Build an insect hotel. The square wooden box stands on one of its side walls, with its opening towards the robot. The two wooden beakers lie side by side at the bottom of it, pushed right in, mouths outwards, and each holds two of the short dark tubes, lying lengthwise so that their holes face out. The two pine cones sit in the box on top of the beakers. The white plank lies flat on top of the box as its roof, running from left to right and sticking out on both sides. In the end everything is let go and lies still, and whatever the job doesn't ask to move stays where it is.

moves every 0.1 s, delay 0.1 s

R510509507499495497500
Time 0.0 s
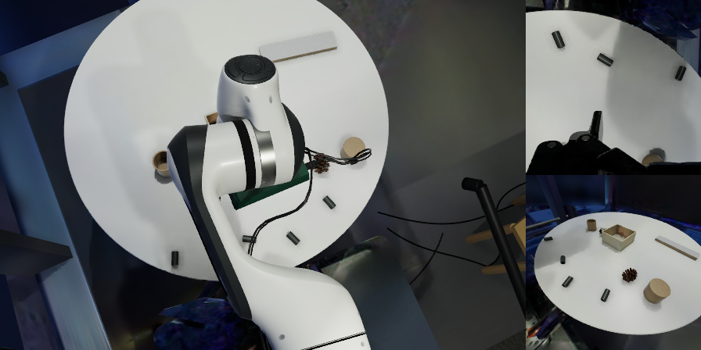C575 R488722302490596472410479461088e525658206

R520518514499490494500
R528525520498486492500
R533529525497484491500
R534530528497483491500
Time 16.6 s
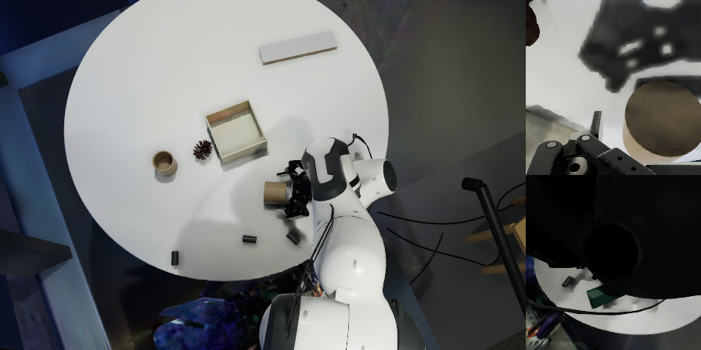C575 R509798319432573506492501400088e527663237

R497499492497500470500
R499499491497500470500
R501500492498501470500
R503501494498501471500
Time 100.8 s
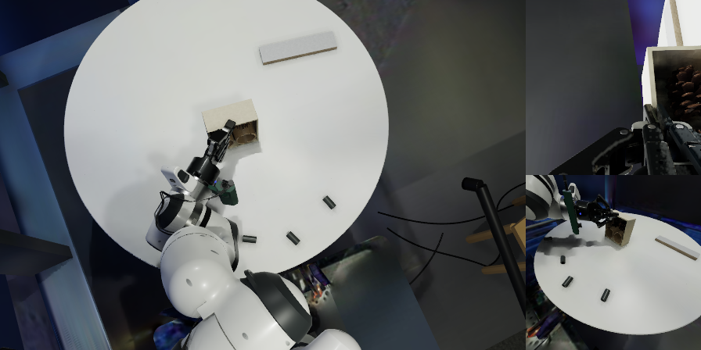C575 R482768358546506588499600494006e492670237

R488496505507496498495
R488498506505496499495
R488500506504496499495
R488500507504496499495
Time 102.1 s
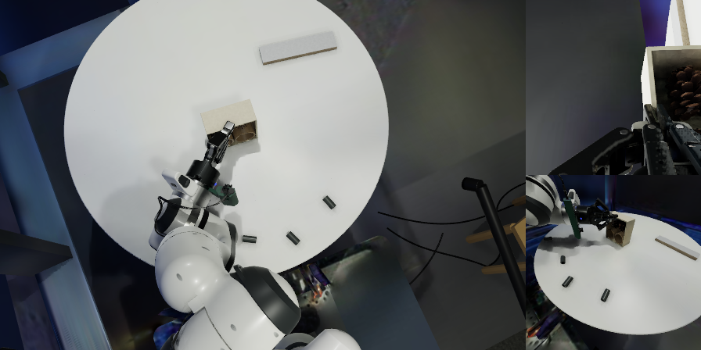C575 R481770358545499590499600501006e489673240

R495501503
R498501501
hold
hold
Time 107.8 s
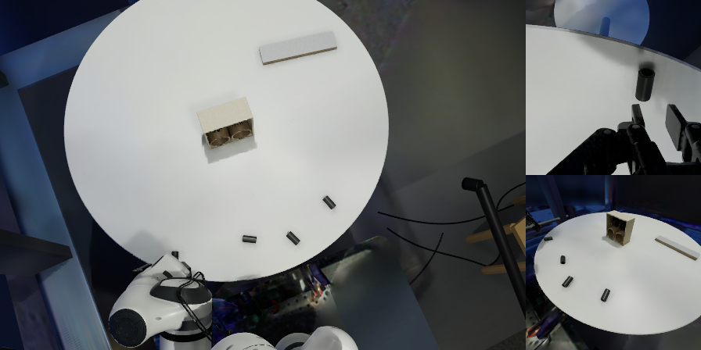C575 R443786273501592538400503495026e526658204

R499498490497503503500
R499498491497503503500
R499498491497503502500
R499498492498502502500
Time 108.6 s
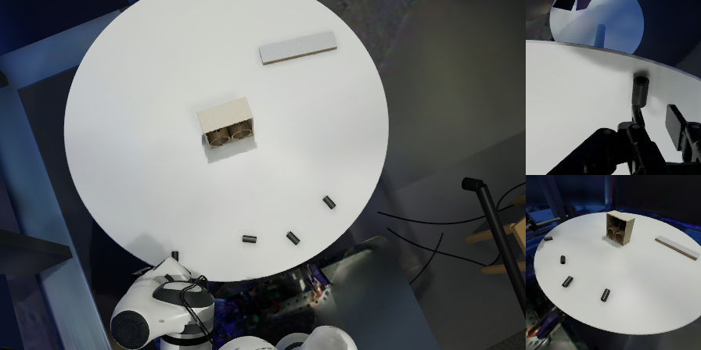C575 R443786270499593536400499498026e528658203

hold
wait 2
R501513501500499499508
R502522502500499499508
R501524502500499499508
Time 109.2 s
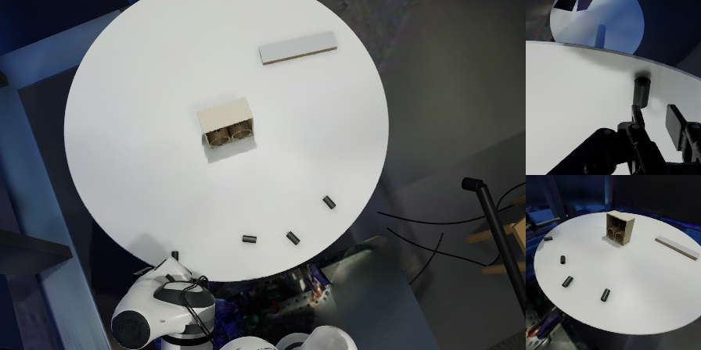C575 R443786270499593536400499498030e528658203

R499528504
R498528507
R497527507
R496525506
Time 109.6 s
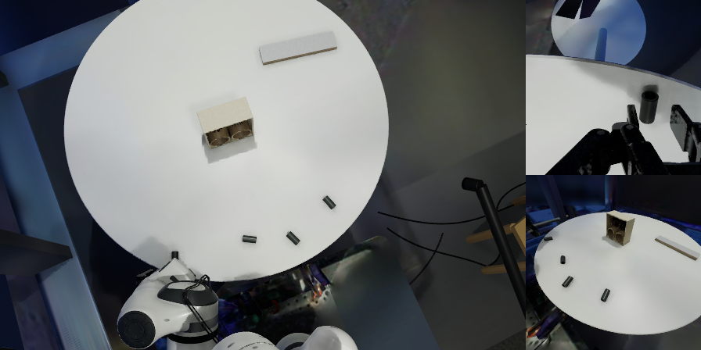C575 R445791269499594535400500499034e525658205

R495522505
R495520505
R494515505
R494514506
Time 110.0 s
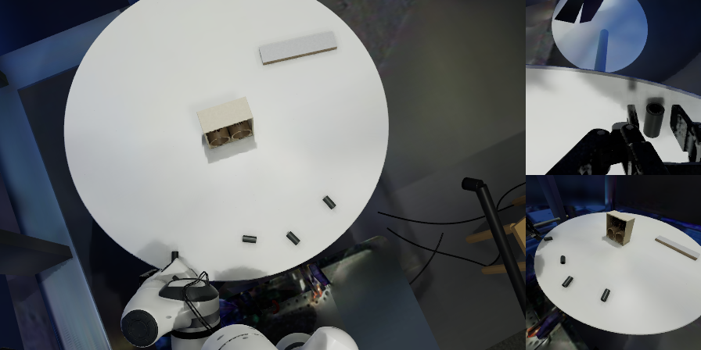C575 R445796269500594535400500499034e521658207

R494515506
R493516506
R493515505
R493513505
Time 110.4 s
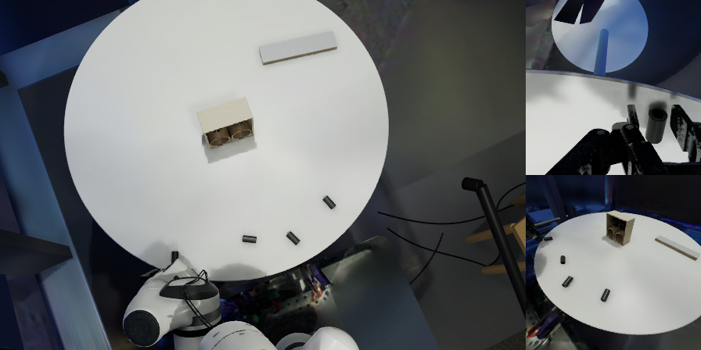C575 R446798270500594535400500499034e519658209

R492510505
R492508506
R492507506
R494507505
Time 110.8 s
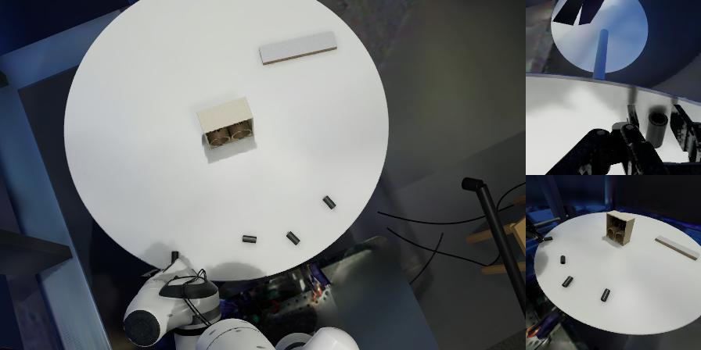C575 R445799270499593536400500499034e517658210

R496507503
R497505501
R499502500
hold
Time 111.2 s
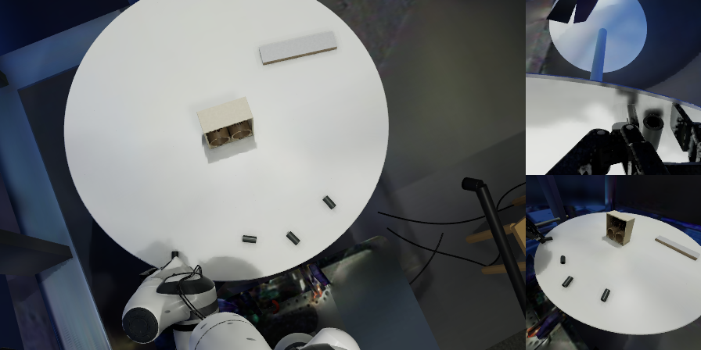C575 R444801271499593536400500498035e514658212

R502498499
R502498499
R502498499
R502498499
R502498499
R502498499
R502498499
R502498499
R502498499500500500466
R502498499500500500466
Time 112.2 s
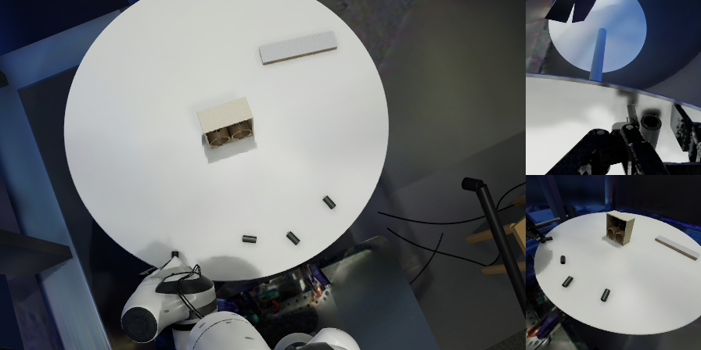C575 R443801271499593536400500497034e514658212

R502498499500500500467
R503500498500500500482
R502500498500500500483
R502500499500500500483
R502500499
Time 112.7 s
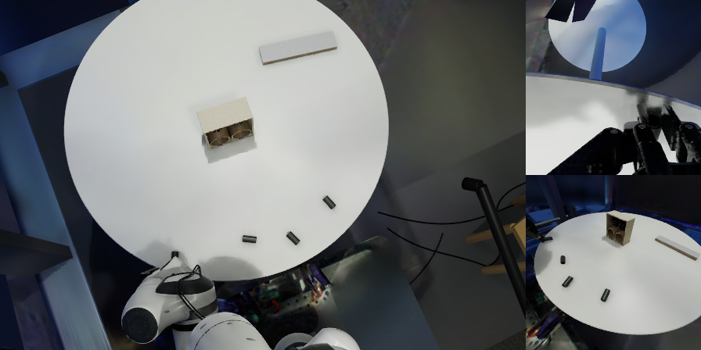C575 R443801271499593536400500497018e514658212

hold
hold
hold
hold
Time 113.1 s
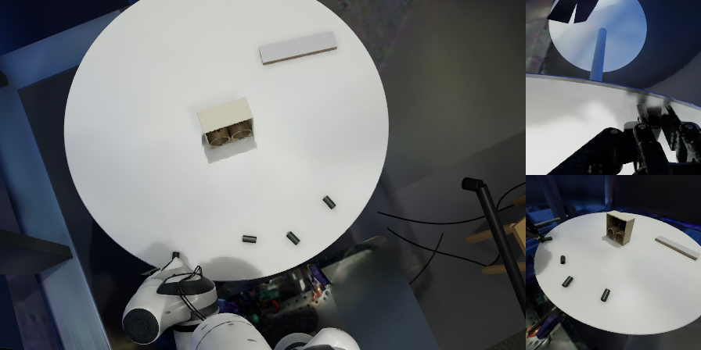C575 R444801271499593536400500497018e515658211

hold
R505482510500499500490
R510465518500498500490
R518462530500496500490
R523465536500495500490
R527474537500495500490
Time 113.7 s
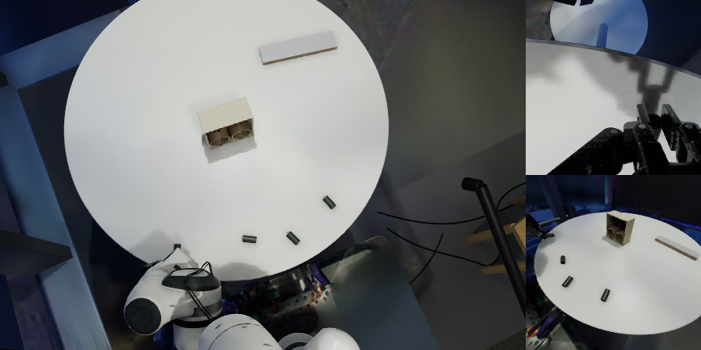C575 R446794277499593536400500496018e520658209

R521486527499496500490
R520490528499496500490
R519491531499495500490
R520489537499494501490
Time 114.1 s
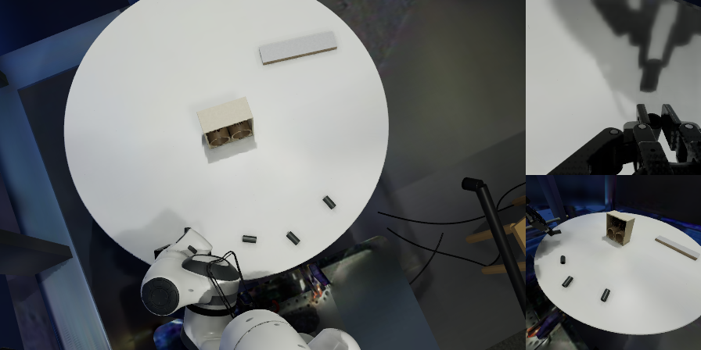C575 R454790286498593537400501492018e526658207

R516490531499496501490
R516487534499496501490
R516486537499495501490
R518484543500494501490
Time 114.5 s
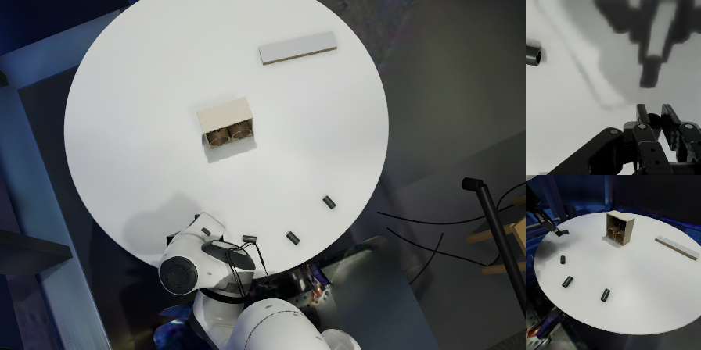C575 R461788294496593536401501488018e528658208

R514486537500496501490
R515486539500496500490
R515487540500495500490
R518486545500494500490
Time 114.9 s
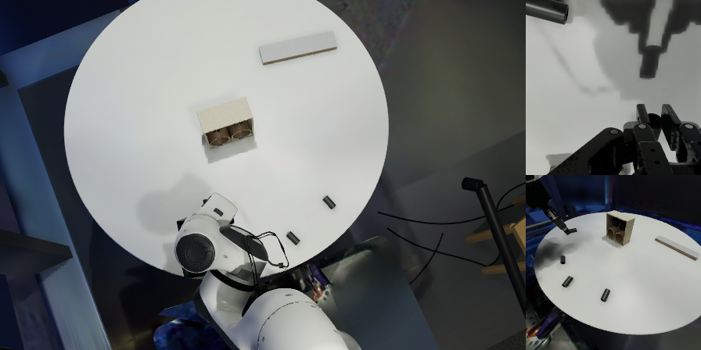C575 R467785303494593536401500484018e530658209

R514489539500496500490
R515490540500496500490
R514491542500495500490
R516491547500494499490
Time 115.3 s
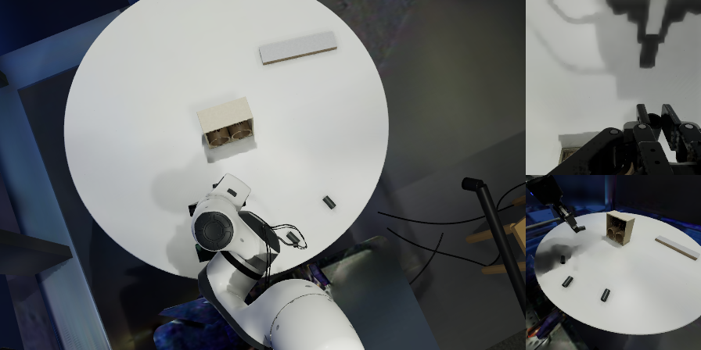C575 R473781312492593535402499480018e532658210

R512493542500495499490
R513494544500496498490
R514494546500495498490
R516493549500495498490
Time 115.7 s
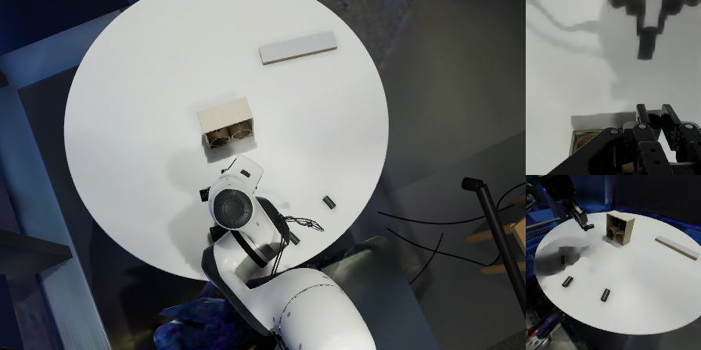C575 R479778321489593535403498476018e533658212

R513494545500496497490
R512495542500496497490
R509496537500496497490
R508496534500496497490
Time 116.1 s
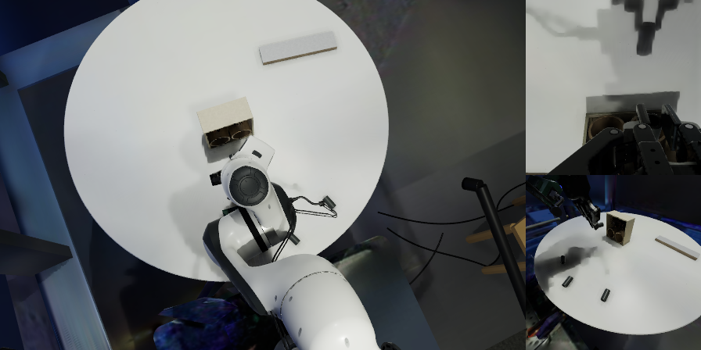C575 R484776330488593535404497472018e531658216

R508496532500497497490
R507496529500498497490
R505497526500498497490
R504497524500498497490
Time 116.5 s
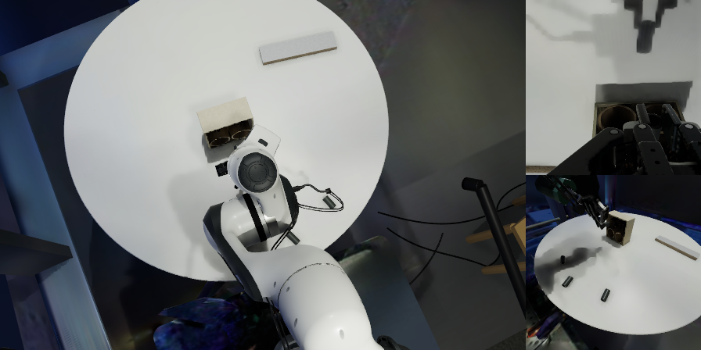C575 R487775335487593534405498470018e529658218

R503498523500498497490
R503497523500498497490
R503497523500498497490
R502498521500498497490
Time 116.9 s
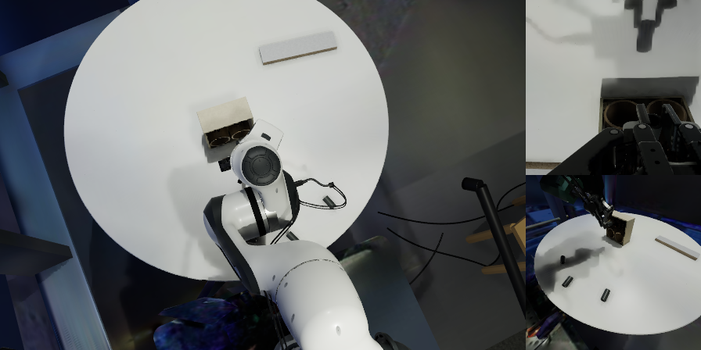C575 R489774338487593534405498469018e528659219

R501498518500498497490
R499499516
R498499515
R498499514
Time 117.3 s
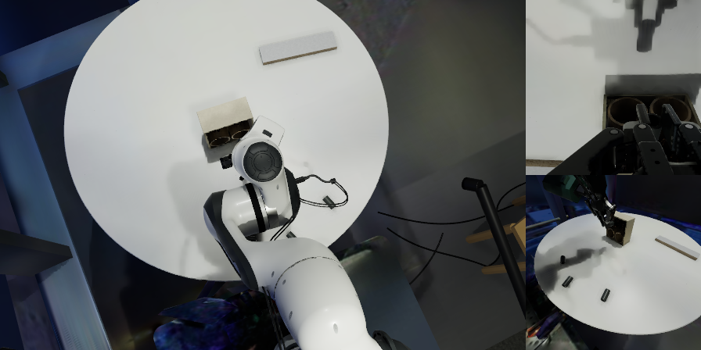C575 R490774339487593534405499468018e527659220

R499499514
R499499514
R500501510
R500501506
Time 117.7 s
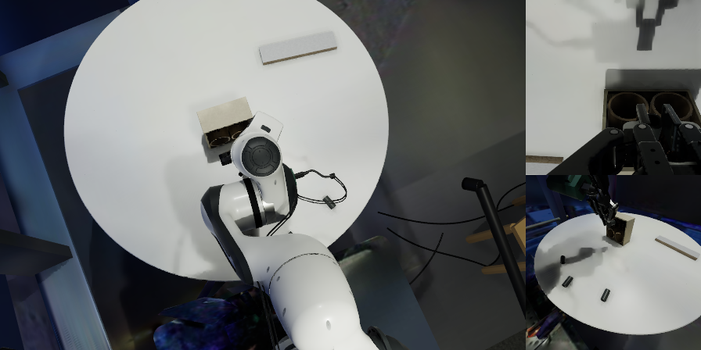C575 R489773342488593534405500467018e525659221

R501502502
hold
R501499497
R500498497
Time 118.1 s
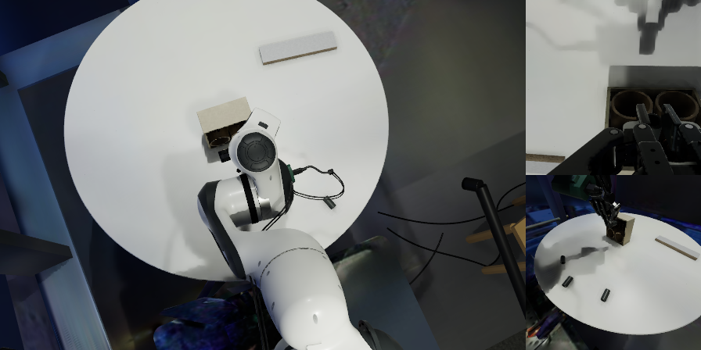C575 R489774343490594534405502467018e522659223

R500498497
R499498497
R499498497
R499498497
R499498497
R499498497
R500512500
R501527502
